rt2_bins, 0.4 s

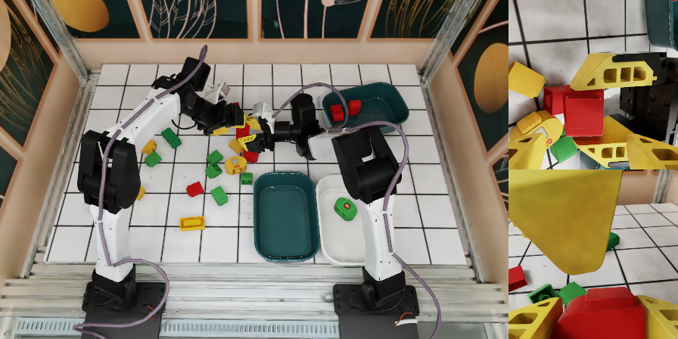R 426 25 104, 8 98 -19, 100 -9 0, 47. L 422 50 138, 12 -63 -77, -10 -78 62, 53. Camera -163 -23 964, 48 2 -88, 1 -100 -1

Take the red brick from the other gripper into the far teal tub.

0 138 96 137 107 139 102 251 120 154 134 142 121 139 107
